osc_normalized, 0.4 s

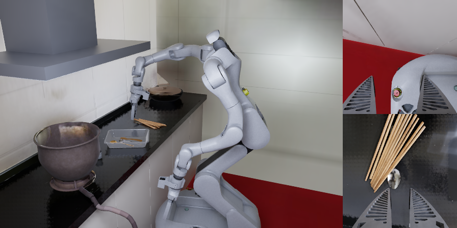R 579 -332 62, 15 3 -99, -5 100 2, 49. L 230 233 -285, 26 1 -97, 0 -100 -1, 119. Base. Camera -44 1648 832, 16 -93 -34, -99 -17 0

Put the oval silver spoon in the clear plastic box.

[-0.037, -0.107, -0.001, -0.025, 0.023, 0.003, 0.16, 0.000, 0.000, 0.000, 0.000, 0.000, 0.000, -0.99, 0.000, 0.000, 0.000]
